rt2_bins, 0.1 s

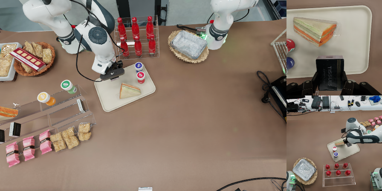R 341 341 169, -13 -7 -99, 33 -94 3, 50. Camera 818 540 949, -38 -3 -92, 4 100 -4

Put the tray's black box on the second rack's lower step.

0 134 120 142 128 128 127 112
